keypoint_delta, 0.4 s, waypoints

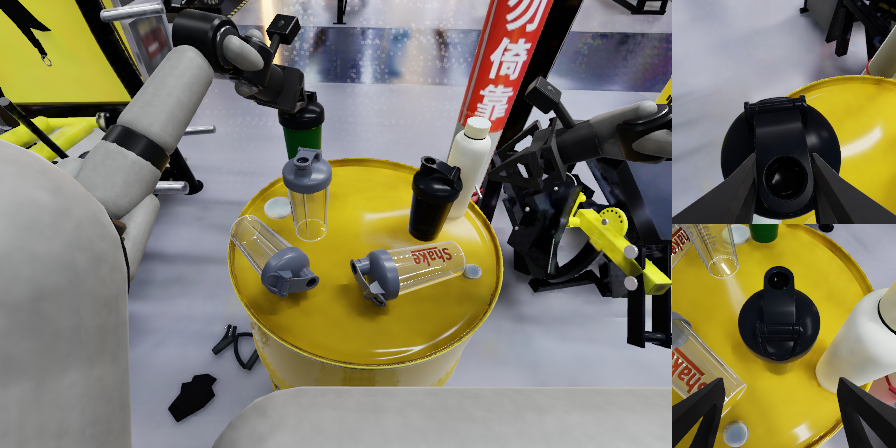R 284 332 473, -67 62 40, 51 -1 86, 70. L -77 288 620, 36 62 69, 89 0 -46, 33. Base. Camera 545, 0 71 70, 100 -1 0

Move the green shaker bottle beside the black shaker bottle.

R497501499493504475508503512 L509494501476499512535499483 B500500500
